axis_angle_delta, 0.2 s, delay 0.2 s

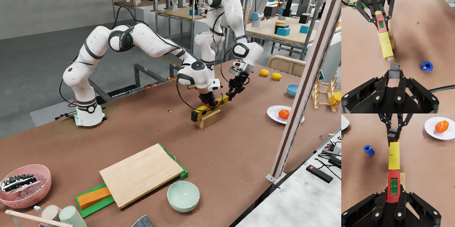R 465 80 107, -3 43 -90, 100 6 -1, 33. L 448 292 121, -12 -44 -89, -97 23 2, 34. Camera 1270 -850 857, -67 51 -55, 61 79 -1

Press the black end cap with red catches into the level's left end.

right position: 0.0 0.0 0.0; gripper: 0.0
left position: 1.0 -0.8 -0.5; rotation: -0.62 -0.78 0.01 2.1; gripper: 0.0
